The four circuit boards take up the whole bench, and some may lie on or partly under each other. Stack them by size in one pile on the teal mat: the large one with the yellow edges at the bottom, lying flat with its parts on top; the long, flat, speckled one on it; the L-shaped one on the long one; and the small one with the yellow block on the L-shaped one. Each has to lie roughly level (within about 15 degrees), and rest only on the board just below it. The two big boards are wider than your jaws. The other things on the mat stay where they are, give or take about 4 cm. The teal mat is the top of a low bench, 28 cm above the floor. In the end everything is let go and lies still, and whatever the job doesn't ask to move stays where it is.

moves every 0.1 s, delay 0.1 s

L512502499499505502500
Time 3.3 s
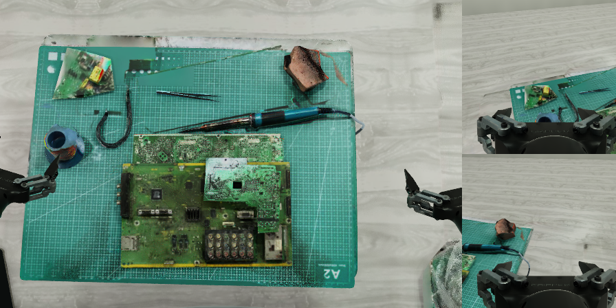C576 R585809328480560577597504523104e581749182 L421806334524558578596500471104e422752188

L525504498497510503500
L543507496495518505500
L554509495494523507500
L561510495493526507500
L564511495493527507500
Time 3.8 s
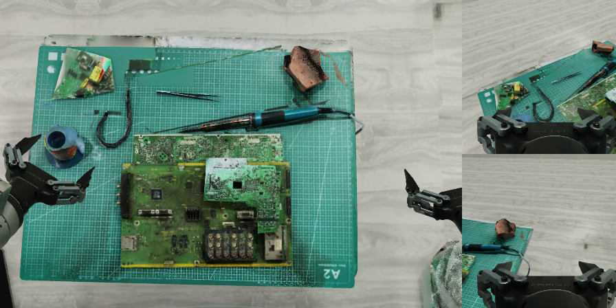C576 R585809328480560577597504523104e581749182 L440810332539567563583504445104e412751194

L562513495493526508500
L562515494493526508500
L562516495493527508500
L561517496493527508500
L560520497493527508500
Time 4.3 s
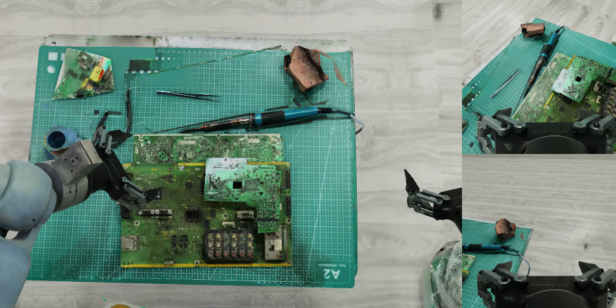C576 R585809328480560577597504523104e581749182 L472818328552580531547503412104e402752220

L558522497493526508500
L554524497493525507500
L550526498493524507500
L534524500495517506500e533502545
L522518500497512504500e526501529
